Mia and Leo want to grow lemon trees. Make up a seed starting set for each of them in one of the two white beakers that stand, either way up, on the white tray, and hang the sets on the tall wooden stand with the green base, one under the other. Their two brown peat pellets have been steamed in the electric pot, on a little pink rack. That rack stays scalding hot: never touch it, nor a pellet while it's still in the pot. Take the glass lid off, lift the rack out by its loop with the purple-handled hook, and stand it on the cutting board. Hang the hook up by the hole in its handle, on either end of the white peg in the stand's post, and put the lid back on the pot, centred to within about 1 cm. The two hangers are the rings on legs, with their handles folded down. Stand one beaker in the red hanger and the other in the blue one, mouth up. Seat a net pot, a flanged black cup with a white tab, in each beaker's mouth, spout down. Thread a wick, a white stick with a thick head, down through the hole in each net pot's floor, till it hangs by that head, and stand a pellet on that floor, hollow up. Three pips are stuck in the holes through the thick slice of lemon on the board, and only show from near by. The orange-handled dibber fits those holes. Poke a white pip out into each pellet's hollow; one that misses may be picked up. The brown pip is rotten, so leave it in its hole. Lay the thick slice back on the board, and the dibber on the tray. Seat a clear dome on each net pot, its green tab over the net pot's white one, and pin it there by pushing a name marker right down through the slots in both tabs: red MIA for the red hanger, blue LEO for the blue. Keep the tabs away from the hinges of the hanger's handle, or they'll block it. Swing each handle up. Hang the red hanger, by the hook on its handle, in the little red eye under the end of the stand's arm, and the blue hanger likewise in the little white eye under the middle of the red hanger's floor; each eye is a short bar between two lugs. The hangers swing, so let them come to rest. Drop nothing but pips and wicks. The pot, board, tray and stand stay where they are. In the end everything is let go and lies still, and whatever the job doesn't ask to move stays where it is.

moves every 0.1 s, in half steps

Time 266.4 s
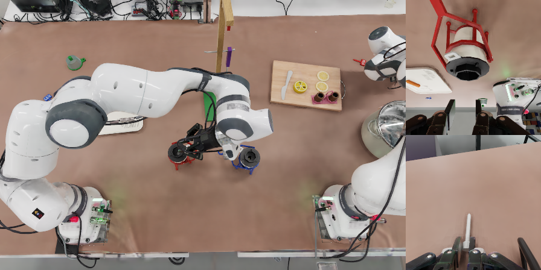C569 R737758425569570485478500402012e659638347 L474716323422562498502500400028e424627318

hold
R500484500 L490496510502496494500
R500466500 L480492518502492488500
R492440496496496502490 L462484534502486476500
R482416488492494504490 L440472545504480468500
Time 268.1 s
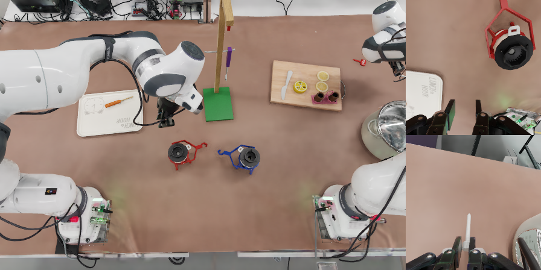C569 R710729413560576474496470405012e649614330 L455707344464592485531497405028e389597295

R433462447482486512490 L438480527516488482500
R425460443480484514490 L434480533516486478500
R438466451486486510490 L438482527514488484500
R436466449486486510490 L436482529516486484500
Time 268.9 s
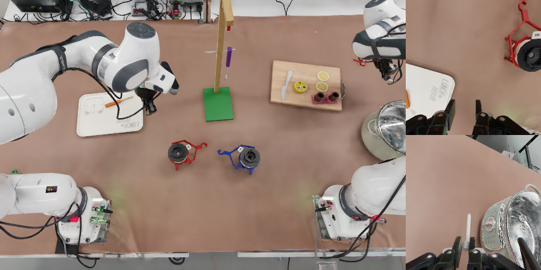C569 R690721401553578467512455412012e643606321 L443702355485598491543498410028e386594272

R436472449486486512490 L446484521516486482500
R427470445484484514490 L446484525516486480500
R440474453488486510490 L452486518514488484500
R438474453490486510490 L456488514512490488500
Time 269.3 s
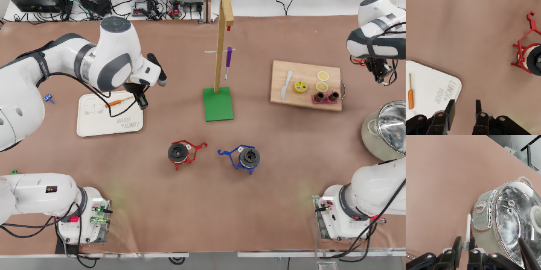C569 R679718396550579464521449417012e641603317 L438700359494600495548499412028e385594266

R436474449488486512490 L464490508512492490500
R429474443486484514490 L468492508510492490500
R444478453490486512490 L472494504510494492500
R442478453490486512490 L476496498508496494500
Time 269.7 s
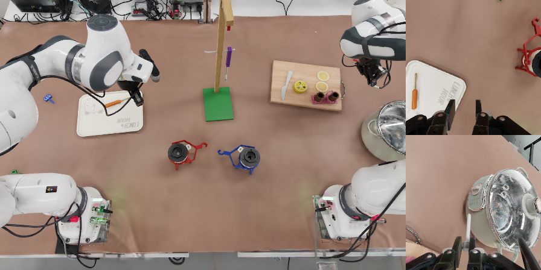C569 R668715390547580461529445422012e638601312 L435699362499600498551499414028e385594263

R438478449488486514490 L482498494506498496500
R429478445486486514490 L484498490
R444480455490488510490 L486498490
R442480455492486512490 L486498490
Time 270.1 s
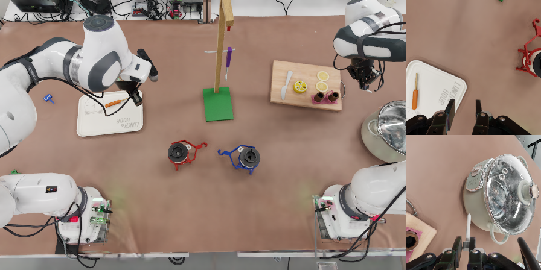C569 R657713384543580458538442428012e636599309 L434699362500600499551499414028e384595261

R438482451490486514490 L488498492
R433480445488484516490 L492498492
R446482455492486512490 L496498496
R444484455492486512490
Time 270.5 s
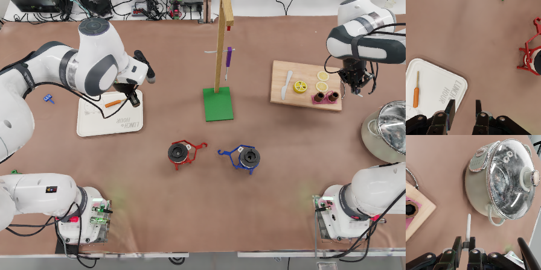C569 R647711378539580455547441435012e634598305 L433698361500600501552501414028e384595258

R440484453492486514490
R433484447490486516490 L502502502
R448486458494488512490 L504502502
R446486455494486512490 L504502502
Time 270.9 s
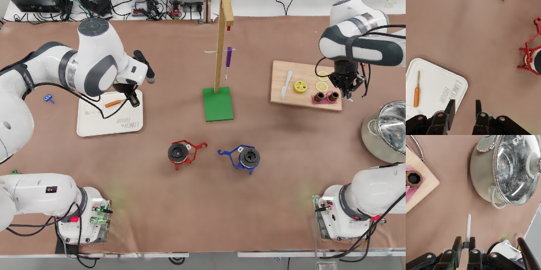C569 R636710372535580452556441442012e632597302 L432698361500600501552501414028e384596257

R442486453492486514490 L504502502
R434486449490484516490 L504502502
R450488458494488512490 L504502502
R448490458494488512490 L504502502
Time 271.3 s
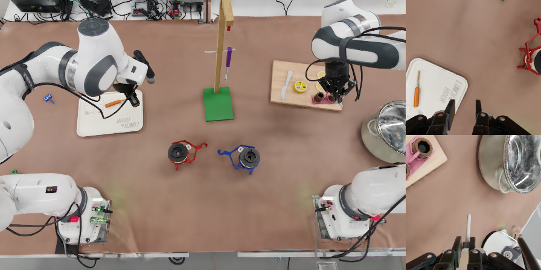C569 R625708366532580449564443449012e630596299 L432698361500600501552501414028e384595257

R442490455494486514490 L504502502
R434490451492486518490 L504502502
R450492460496488514490 L504502502
R448492460496488514490 L504502502
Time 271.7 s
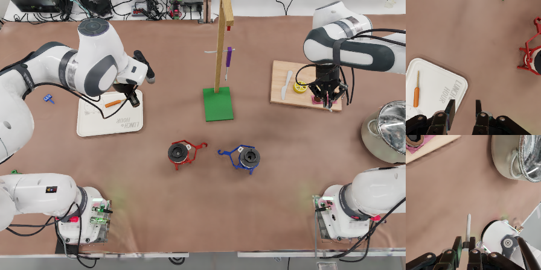C569 R614708360528580447572446457012e629595297 L432698361500600501552501414028e384595257

R444492455496486514490 L504502502
R436492451494486518490 L504500502
R452492460496488512490 L504498502
R450494460496488514490 L504498502
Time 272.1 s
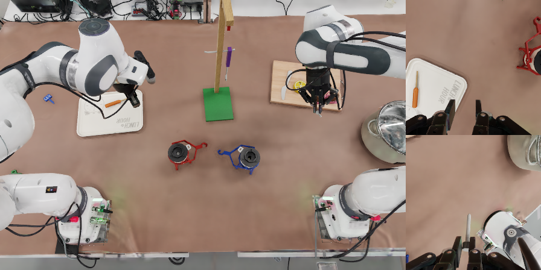C569 R603707354524580444579451464012e627595296 L433699361500600501552500414028e384595258

R446494457496488516490 L502498502
R436496453496486518490
R452496462498488514490
R450496460498488514490
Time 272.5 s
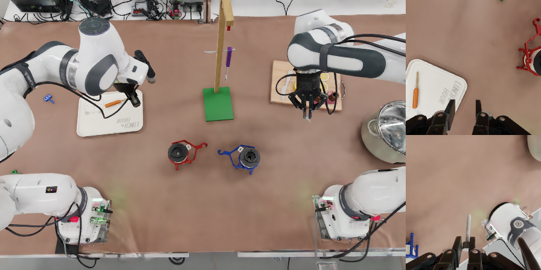C569 R592706348521579442586457471012e626595295 L433699361500600501552500414028e384595258

R446498457496488516490
R436498453496488518490
R452500464498490514490
R450502464498490514490
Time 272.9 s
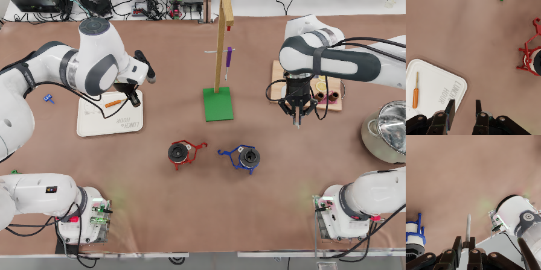C569 R582706342517578440591464479012e625595294 L433699361500600501552500414028e384595258

R446502463498490518490
R434504459498488520490
R450506470500490516490
R446510469502490516490
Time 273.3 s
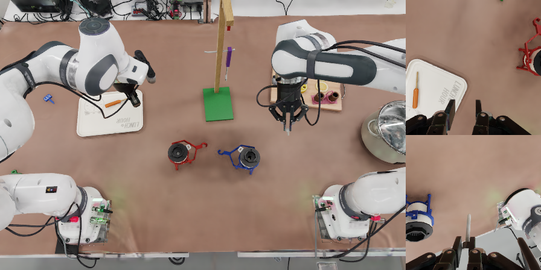C569 R572705335514577437595472486012e624595293 L433699361500600501552500414028e384595258

R438514471502490520490
R428516467500490522490
R444518475502492516490
R442520475500490518490
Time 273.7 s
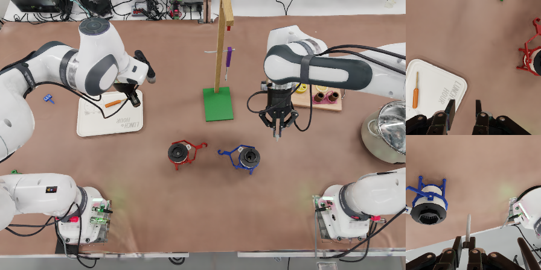C569 R562704329510576436598481492012e623595292 L433699361500600501552500414028e384595258

R434524473500490520490
R428526471498490522490
R440526477500492516490
R448528484500494514490
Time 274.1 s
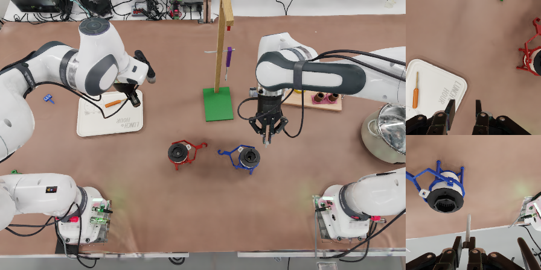C569 R553705324506576435599490497012e621595292 L433699361500600501552500414028e384595258

R452526488500496514490
R454526492500496514490
R460524496500496512490
R466522498500498510490
